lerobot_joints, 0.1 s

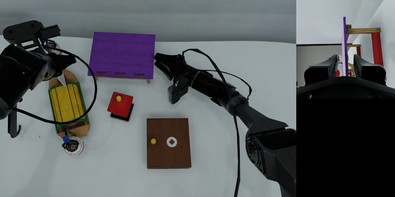R joints 10 161 -111 -58 -58 -53, 561 5 85, 49 87 -8, -4 -7 -100, 29. L joints -10 108 -80 23 44 -45, 455 280 215, 46 19 -87, -37 93 0, 16. Camera 163 18 791, 36 2 -93, 6 -100 0
{"right_j1.pos": 9.8, "right_j2.pos": 160.6, "right_j3.pos": -110.9, "right_j4.pos": -58.4, "right_j5.pos": -57.9, "right_j6.pos": -53.4, "right_grip.pos": 29, "left_j1.pos": -10.3, "left_j2.pos": 107.6, "left_j3.pos": -80.1, "left_j4.pos": 23.0, "left_j5.pos": 44.3, "left_j6.pos": -44.8, "left_grip.pos": 16}

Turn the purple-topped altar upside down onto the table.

{"right_j1.pos": 11.3, "right_j2.pos": 162.9, "right_j3.pos": -116.4, "right_j4.pos": -58.8, "right_j5.pos": -55.4, "right_j6.pos": -50.8, "right_grip.pos": 30, "left_j1.pos": -10.3, "left_j2.pos": 107.6, "left_j3.pos": -80.1, "left_j4.pos": 23.0, "left_j5.pos": 44.3, "left_j6.pos": -44.8, "left_grip.pos": 17}
